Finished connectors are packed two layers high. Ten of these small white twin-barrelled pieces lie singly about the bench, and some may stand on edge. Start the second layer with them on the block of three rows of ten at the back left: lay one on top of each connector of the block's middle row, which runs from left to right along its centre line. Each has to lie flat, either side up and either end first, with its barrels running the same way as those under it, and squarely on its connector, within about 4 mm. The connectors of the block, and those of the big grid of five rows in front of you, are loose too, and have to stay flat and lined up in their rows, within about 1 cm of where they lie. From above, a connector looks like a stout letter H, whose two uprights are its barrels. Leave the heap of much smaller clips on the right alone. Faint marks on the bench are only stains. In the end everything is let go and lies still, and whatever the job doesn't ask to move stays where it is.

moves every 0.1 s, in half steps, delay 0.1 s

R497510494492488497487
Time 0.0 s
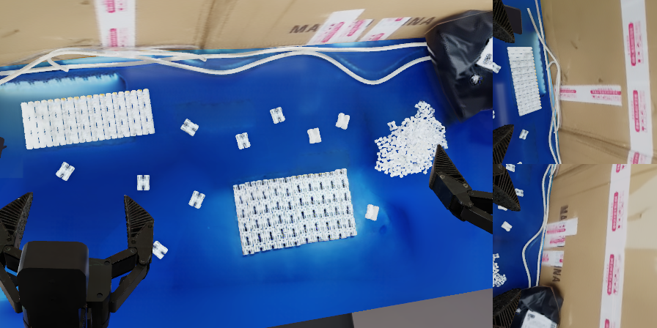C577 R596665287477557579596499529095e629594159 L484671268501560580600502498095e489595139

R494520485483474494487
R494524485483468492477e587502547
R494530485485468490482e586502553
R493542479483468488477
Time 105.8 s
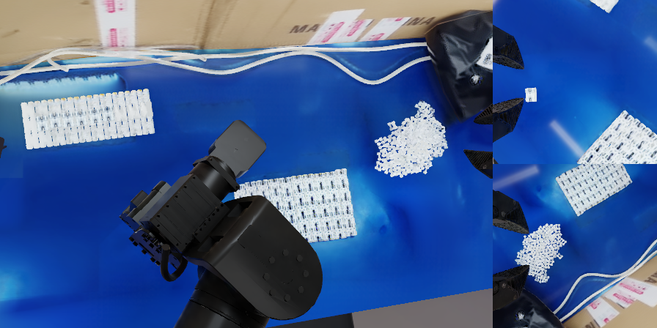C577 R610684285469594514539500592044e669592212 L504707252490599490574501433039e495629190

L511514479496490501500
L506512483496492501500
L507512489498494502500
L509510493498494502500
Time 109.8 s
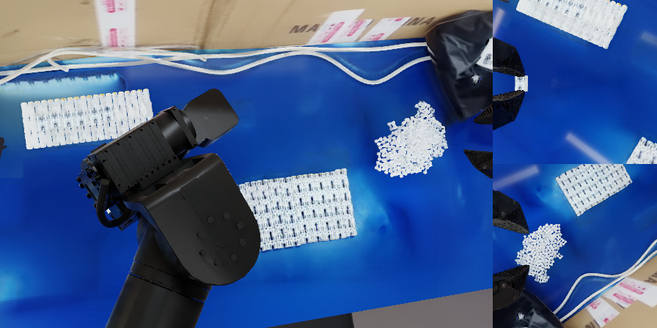C577 R610684285469594514539500592044e669592212 L489702264486598489557499418019e486629195

L443494551502518502500e435492534
L441496551501518504500
L447502552502520500500
L443502549502518502500
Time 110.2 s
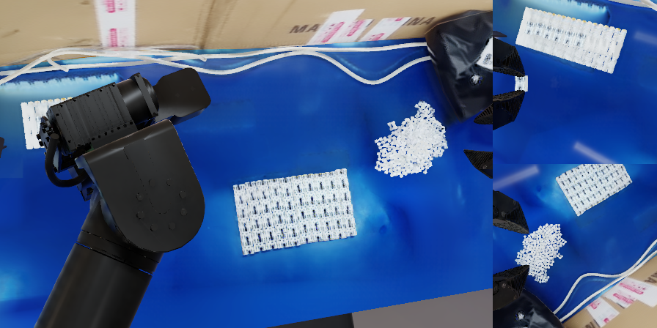C577 R610684285469594514539500592044e669592212 L479701274485599492544499410019e475628201

L444504547502518502500
L445508549500520502500
L444508547500518502500e457482533
L454516541502516500500e462484527
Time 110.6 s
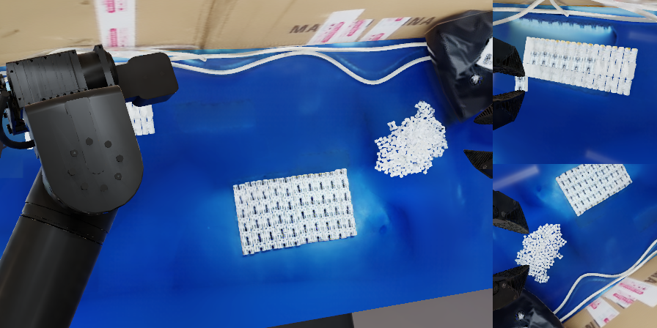C577 R610684285469594514539500592044e669592212 L468703283484599494531500405019e468626206

L464522530502516502500
L475522519500516502500
L480518518500512502500
L482514516500508500500
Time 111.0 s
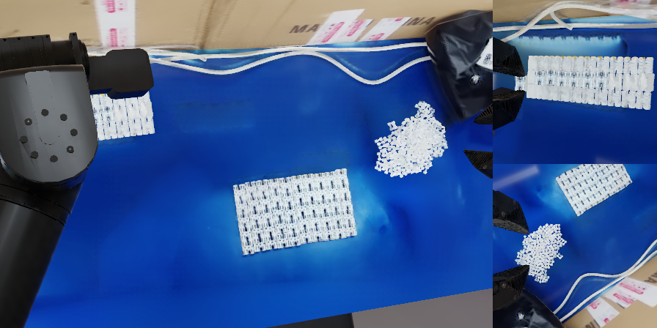C577 R610684285469594514539500592044e669592212 L462707289483598497520501402019e463623210

L489510511500506500500
L493510505
L500512502
L506514501
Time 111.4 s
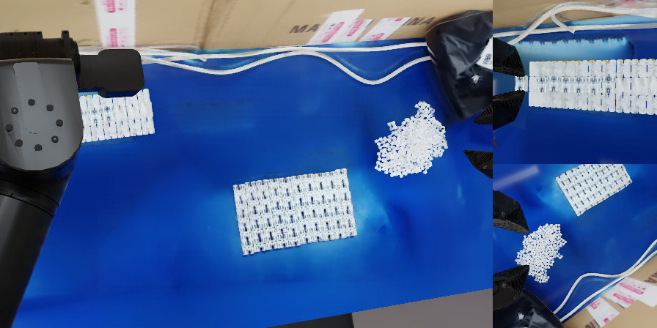C577 R610684285469594514539500592044e669592212 L460710291482598498517501401019e462623212

L506510501
L508508501
L510508503
L510506503
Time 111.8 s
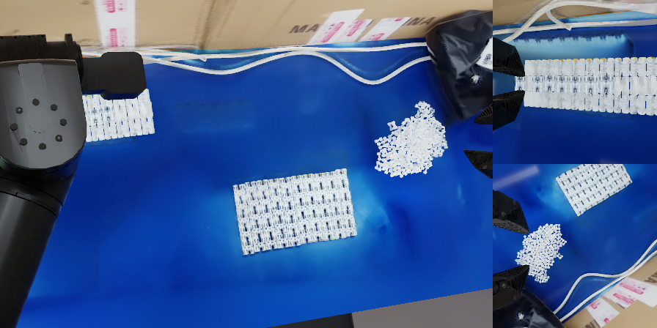C577 R610684285469594514539500592044e669592212 L460712291483598497517500401019e463623212

L504502502
hold
hold
L500500502500500500514
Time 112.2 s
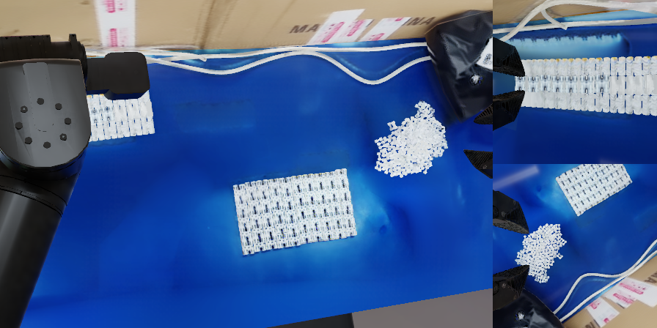C577 R610684285469594514539500592044e669592212 L461712291483598497517500401019e464623212

L500500500500500500510
L500500500500500500507
hold
hold
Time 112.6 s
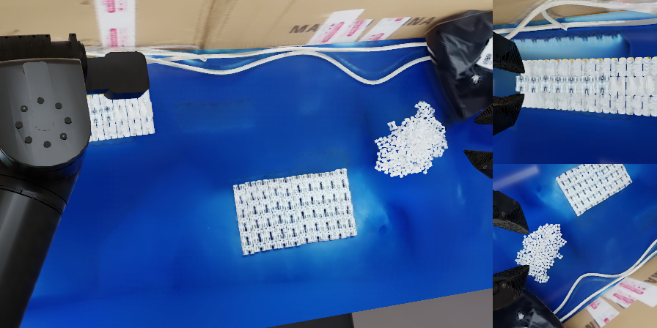C577 R610684285469594514539500592044e669592212 L461712291483598497517500401028e464623213

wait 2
L500484500
L500468500
L498444502500500500522
L496428499500500500522
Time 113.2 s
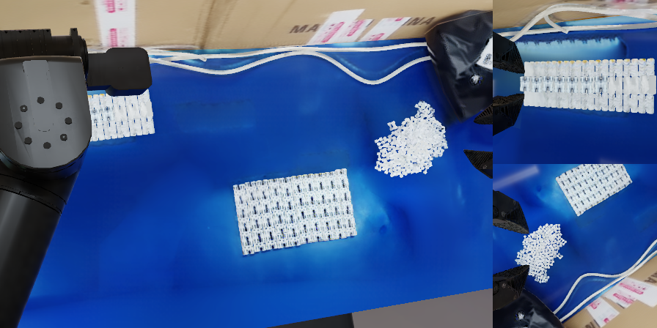C577 R610684285469594514539500592044e669592212 L462708291483598497517500401030e462623212

L496416503502500500531
L498412502502500500521
L498448502502500500513
L498484502502500500505e484492502
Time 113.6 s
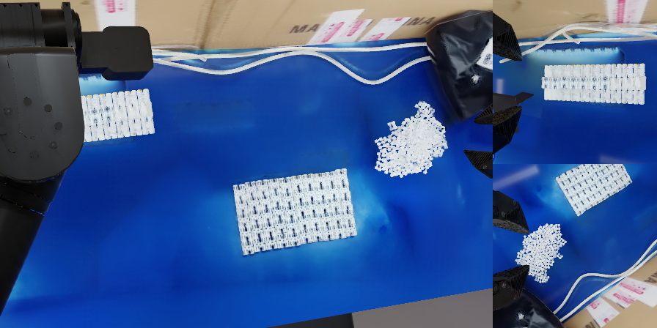C577 R610684285469594514539500592044e669592212 L462692291483599497516500401061e458621211

Le490494503
hold
hold
hold
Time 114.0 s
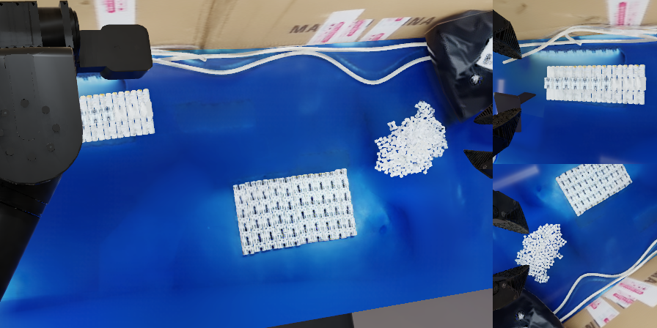C577 R610684285469594514539500592044e669592212 L461691291483598497517500401064e456620211

hold
hold
hold
hold
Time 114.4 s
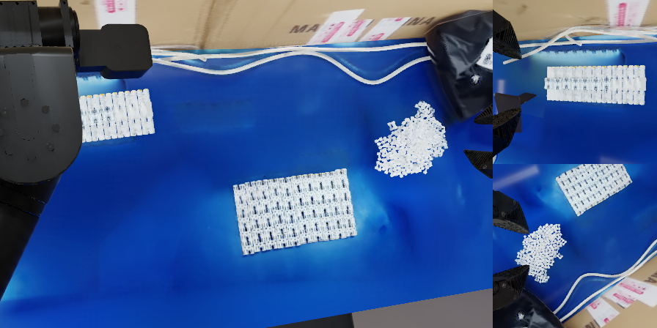C577 R610684285469594514539500592044e669592212 L461691291483598497517500401064e456620211

hold
hold
hold
hold
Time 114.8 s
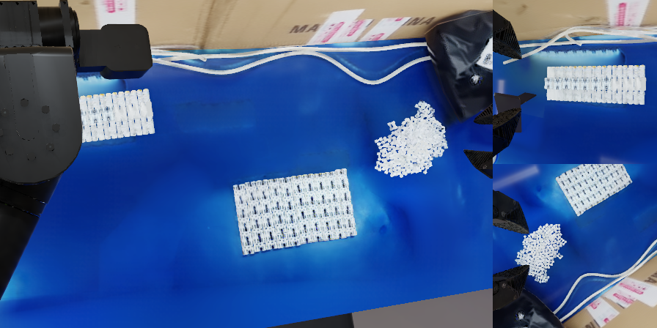C577 R610684285469594514539500592044e669592212 L461691291483598497516500401064e456620211

hold
hold
hold
hold
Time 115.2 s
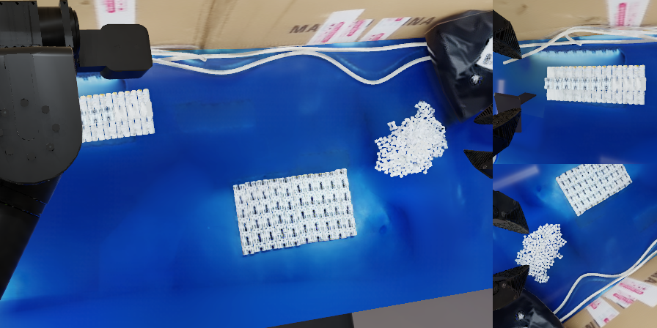C577 R610684285469594514539500592044e669592212 L461691291483598497516500401064e456620211

done
